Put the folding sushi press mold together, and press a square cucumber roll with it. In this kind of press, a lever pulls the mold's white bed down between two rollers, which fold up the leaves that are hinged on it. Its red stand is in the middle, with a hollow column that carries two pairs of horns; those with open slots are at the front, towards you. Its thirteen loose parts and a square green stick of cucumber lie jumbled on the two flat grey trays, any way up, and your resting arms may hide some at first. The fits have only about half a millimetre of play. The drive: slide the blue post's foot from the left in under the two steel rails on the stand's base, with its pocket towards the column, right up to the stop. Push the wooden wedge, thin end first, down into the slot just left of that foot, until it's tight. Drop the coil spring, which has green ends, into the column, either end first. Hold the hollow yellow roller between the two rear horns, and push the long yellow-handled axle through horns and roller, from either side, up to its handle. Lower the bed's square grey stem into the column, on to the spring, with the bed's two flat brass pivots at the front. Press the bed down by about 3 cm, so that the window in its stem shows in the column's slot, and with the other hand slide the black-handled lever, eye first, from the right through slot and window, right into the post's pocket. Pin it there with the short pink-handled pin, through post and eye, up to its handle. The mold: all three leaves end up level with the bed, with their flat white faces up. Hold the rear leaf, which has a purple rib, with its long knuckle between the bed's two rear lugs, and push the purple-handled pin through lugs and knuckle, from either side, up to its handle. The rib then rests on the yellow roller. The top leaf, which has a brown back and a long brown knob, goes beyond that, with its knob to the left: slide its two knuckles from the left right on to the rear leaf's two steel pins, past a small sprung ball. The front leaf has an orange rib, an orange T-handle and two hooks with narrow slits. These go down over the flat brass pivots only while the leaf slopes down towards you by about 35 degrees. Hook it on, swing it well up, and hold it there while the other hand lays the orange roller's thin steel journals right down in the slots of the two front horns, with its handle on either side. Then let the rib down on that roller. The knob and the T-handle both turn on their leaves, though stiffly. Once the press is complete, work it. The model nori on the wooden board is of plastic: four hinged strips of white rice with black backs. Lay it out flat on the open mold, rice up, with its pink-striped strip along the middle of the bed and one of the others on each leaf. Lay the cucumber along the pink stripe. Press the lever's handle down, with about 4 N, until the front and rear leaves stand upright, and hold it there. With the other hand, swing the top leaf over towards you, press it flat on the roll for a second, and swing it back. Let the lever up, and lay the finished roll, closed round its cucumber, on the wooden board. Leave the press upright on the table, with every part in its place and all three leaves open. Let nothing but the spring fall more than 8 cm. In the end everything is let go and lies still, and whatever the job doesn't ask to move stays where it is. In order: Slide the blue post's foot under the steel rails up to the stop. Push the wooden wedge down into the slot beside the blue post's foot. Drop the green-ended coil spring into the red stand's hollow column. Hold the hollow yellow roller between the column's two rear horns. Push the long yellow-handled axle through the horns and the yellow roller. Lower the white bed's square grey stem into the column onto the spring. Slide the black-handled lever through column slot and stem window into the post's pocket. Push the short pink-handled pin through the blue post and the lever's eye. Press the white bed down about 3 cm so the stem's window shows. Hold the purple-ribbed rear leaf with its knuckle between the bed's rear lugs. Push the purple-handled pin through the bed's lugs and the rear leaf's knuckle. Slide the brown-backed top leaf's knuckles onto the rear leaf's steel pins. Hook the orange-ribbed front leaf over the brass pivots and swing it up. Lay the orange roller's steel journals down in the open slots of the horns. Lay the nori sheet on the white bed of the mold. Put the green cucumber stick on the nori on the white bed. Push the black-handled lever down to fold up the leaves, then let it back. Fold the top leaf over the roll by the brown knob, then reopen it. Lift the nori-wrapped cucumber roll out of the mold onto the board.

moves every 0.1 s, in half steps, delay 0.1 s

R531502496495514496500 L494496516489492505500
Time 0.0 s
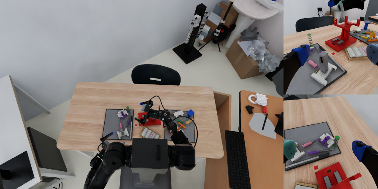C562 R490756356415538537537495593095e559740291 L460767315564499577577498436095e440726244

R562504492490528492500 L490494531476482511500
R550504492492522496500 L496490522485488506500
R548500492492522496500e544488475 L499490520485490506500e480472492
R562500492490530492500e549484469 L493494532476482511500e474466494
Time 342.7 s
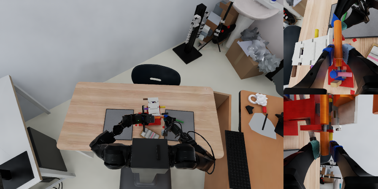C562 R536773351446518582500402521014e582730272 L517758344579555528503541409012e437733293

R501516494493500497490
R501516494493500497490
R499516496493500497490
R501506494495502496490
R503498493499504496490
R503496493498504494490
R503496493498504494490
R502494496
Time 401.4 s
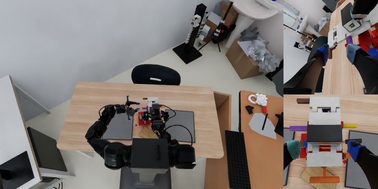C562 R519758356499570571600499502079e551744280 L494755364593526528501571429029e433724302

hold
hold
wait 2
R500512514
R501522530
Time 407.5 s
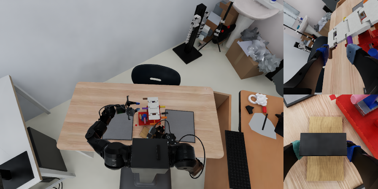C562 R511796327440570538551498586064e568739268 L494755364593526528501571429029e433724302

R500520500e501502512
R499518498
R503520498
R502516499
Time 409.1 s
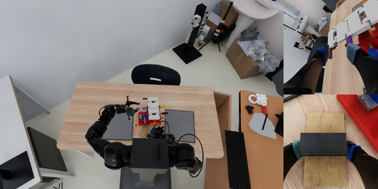C562 R511801327440571538552499585064e567740270 L494755364593526528501571429029e433724302

R501510504
R501504504500500500514
R503504501499500498512
R503502501499500498510
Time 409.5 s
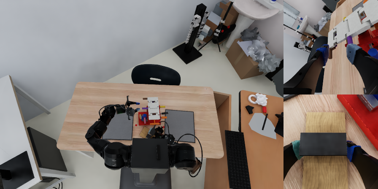C562 R510803328439570538552499585069e566740270 L494755364593526528501571429029e433724302

hold
hold
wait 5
R508492494 L506516477499498498476
R517482489 L513532452496498498476
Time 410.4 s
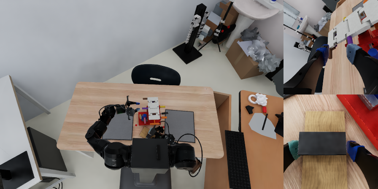C562 R510803328440571538552498585074e567740270 L494755364593525528502571430024e432724302

R522478483 L516542435493500497488
R533472487497504499500 L519540439493500497500
R538462496497506502500 L517542440493498497500
R543456502498506501500 L517544440493498497500
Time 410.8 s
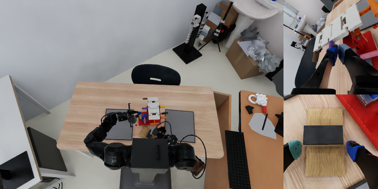C562 R515798326440571538553500585074e571738267 L497763353593525529504569427002e431726295

R527474501 L510528462
R527468508498506501500 L515532468493500497500
R537458516496512501500 L520542465495498496500
R551446525497516499500 L523558453491498497500
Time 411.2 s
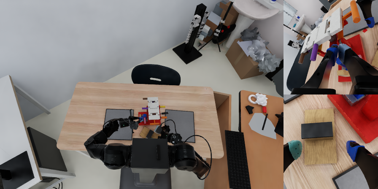C562 R521791328442571539557502582074e575735265 L500769345593523529507566425002e431729291

R529466514498508501500 L512540468493500500500
R526466516498508501500 L515538483493498497500
R532454522496514501500 L521548488494498495500
R540438533497518499500e529474507 L525562480489498495500
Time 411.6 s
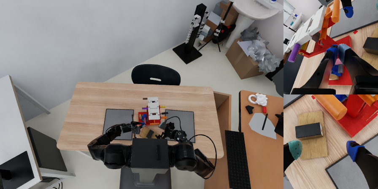C562 R528783331444572541564505577074e579731265 L503778340593523529509562422002e434733290

R524462517500510500500e522482507 L513542487493498500500
R513458523500510500500 L509532496494498499500
R510444529496516501500 L512532504
R512426543500518500500 L518538505496498498500
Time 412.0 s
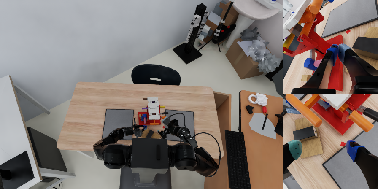C562 R532775335448574544571509570074e582729266 L507786337593522529512558419002e441737290

R508450529502510499500 L509524506
R495452525501510502500 L503510515
R488446528495516503500 L500504522500500500500
R479434536498516504500 L504502524
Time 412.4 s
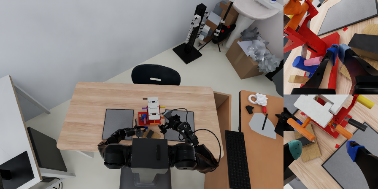C562 R533765341454575546578510562074e583729270 L508791338593522530513556418002e446739292

R484452526501510502500 L502502518
R482462520501508502500 L501502509
R481470515497508502500
R480466516499506503500
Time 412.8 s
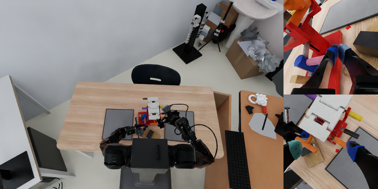C562 R530756346458576549583512554074e580732276 L508791341593522530513556418002e448740294

R485474513501504502500 L502496503
R487480509501504502500 L502496503
R490484507
R490484507500502500500
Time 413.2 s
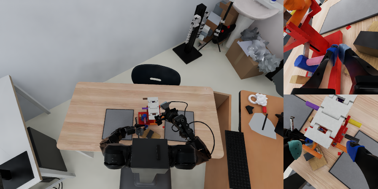C562 R528751349458576550585513551074e577733281 L508791341593522530513556418002e448740294

R490486507500504500500
R490486507e504492519
R491486504498502501500e508490519
R497490502
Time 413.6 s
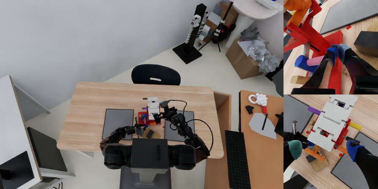C562 R526749350460576551586514548074e577733284 L508791341593522530513556418002e448740294

hold
hold
hold
L501498504499500498500
L501498512
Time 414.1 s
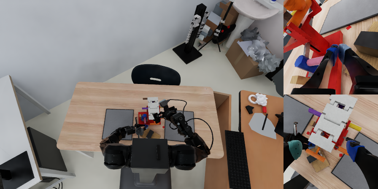C562 R525748350460576551587514548074e577733286 L508791341593522530513556418002e449740294

L502498513501498497500
L500500510
L498502508
L498502511
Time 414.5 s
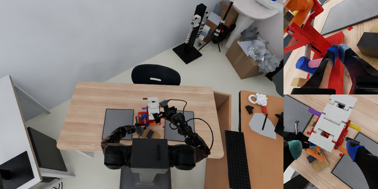C562 R526748350460576551587514548074e577733286 L509791342593521529513556418002e450740296

L498502508
L498502504
L496502498
L496502491
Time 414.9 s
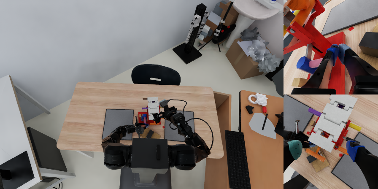C562 R526748350460576551587514548074e577733286 L509791343594520529513556418002e451740296

L496504491
L498504487
L498504482
L496504481
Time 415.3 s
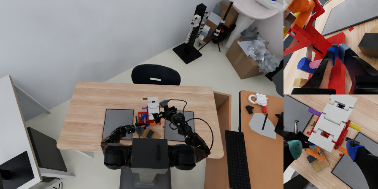C562 R526748350460576551587514548074e577733286 L509790342594520529513557419002e449740295

L498504487
L498504494
L498504497
L496504498
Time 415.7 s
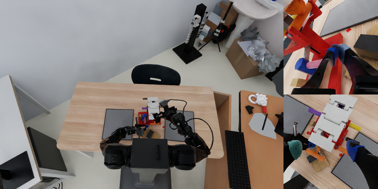C562 R526748350460576551587514548074e577733286 L509790340594520529513557419002e448740294

L498504497
L498504497
L498502497
hold
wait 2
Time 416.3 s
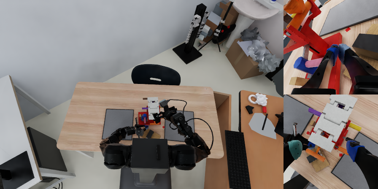C562 R526748350460576551587514548074e577733286 L509791340593520530514556418002e448740293

hold
L485490496500500500528
L468478493500500500528
L458456488500500500516
L460438484
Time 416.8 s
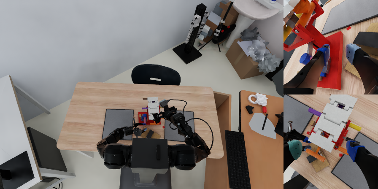C562 R526748350460576551587514548074e577733286 L504788339593521530514556419028e443738292

L479456487
L498482494
L507498495
hold
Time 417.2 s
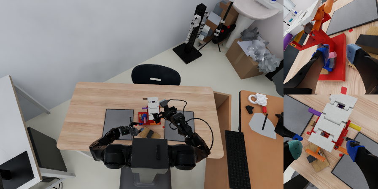C562 R526748350460576551587514548074e577733286 L500781338593520530514557419029e435734288

hold
hold
hold
hold
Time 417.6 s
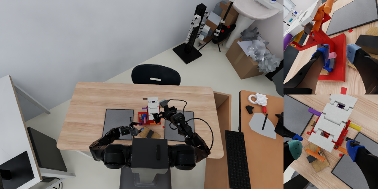C562 R526748350460576551587514548074e577733286 L500781338593520530514557419029e436734288

hold
hold
hold
hold
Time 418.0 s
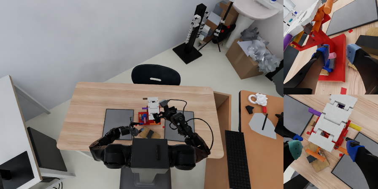C562 R526748350460576551587514548074e577733286 L500781338593520530514557419029e436734288

hold
hold
hold
hold
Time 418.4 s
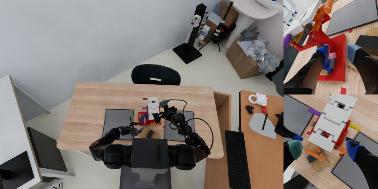C562 R526748350460576551587514548074e577733286 L500781338593520530514557419029e436734288

done
